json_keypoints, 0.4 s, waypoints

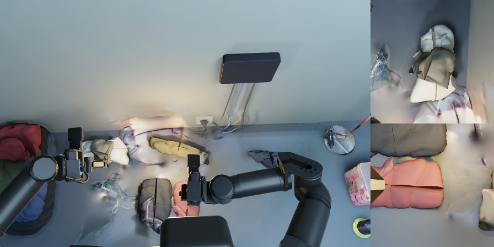R 263 -1 135, 3 7 -100, -1 -100 -7, 0. L 369 382 200, 26 2 -97, 9 -100 0, 107. Camera 42 19 1328, 41 0 -91, 0 -100 0
{"right": {"points": [259.3, -9.1, 254.4, 263.2, 9.2, 135.4, 262.9, -10.8, 134.0]}, "left": {"points": [337.3, 379.4, 315.8, 374.5, 319.4, 200.0, 362.8, 445.4, 200.1]}}

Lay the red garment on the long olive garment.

{"right": {"points": [259.5, -6.9, 240.5, 263.4, 30.4, 122.5, 263.2, -30.3, 119.0]}, "left": {"points": [337.5, 379.5, 315.8, 374.5, 319.3, 200.1, 362.9, 445.4, 200.0]}}
